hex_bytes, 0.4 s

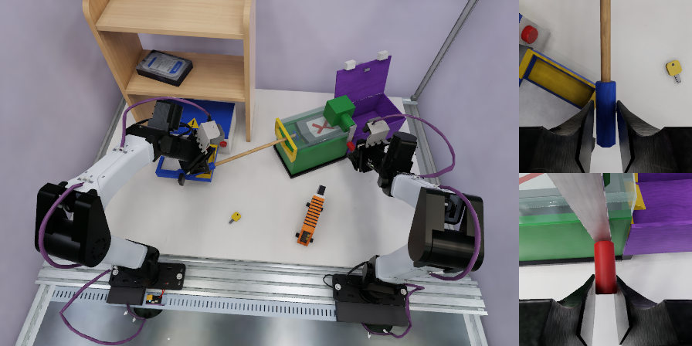R 311 783 552, -33 44 83, 93 4 36, 18. L -143 745 482, 62 73 28, 40 0 -92, 21. Camera 888, 2 85 52, 100 -2 0

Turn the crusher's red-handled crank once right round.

8008217F67F37FE810FFF800800800800800800FFF
